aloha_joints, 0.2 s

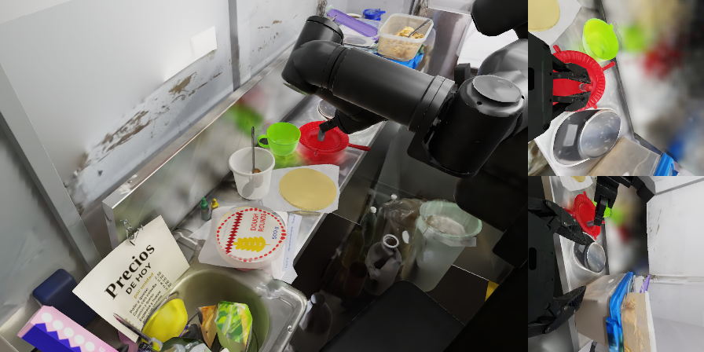R joints 46 -12 -5 -148 -13 22 4, 377 -211 116, 95 19 -25, 19 -98 -2, 95. L joints 79 163 46 -122 128 -39 72, 467 9 60, 71 0 -70, 0 -100 0, 21. Camera -159 757 740, 57 -46 -68, -62 -78 0
[1.376, 2.837, 0.803, -2.130, 2.239, -0.673, 1.252, 0.22, 0.797, -0.203, -0.088, -2.587, -0.222, 0.378, 0.062, 1.00]

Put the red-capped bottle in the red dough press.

[1.377, 2.835, 0.800, -2.133, 2.237, -0.675, 1.251, 0.40, 0.797, -0.203, -0.088, -2.587, -0.222, 0.378, 0.062, 1.00]
